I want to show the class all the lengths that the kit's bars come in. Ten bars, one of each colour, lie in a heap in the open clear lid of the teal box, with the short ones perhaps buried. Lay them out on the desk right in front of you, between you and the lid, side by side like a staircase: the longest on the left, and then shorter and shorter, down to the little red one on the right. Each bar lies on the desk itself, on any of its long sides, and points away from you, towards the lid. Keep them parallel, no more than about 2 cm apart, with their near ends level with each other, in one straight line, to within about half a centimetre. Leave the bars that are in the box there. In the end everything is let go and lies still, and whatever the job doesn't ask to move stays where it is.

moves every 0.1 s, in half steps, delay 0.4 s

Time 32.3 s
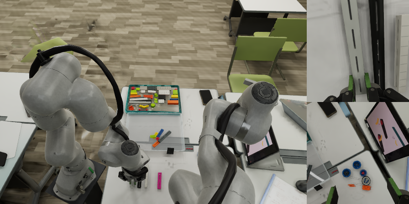C548 R588682392516588545593502463088e521638258 L473777360496600501600504495020e425612371

L499480502500500500490
L497470501500500500492
L499446502
L500432504
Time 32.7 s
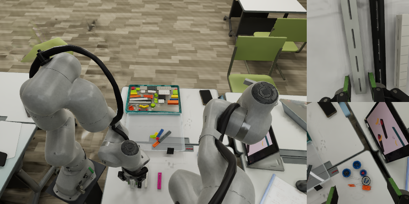C548 R588682392516588545593502463088e521638258 L473776360496600501600504495033e423612371

L523426541500512500500
L543434576497524501500
L565460608495528502507
L572478613495530502507
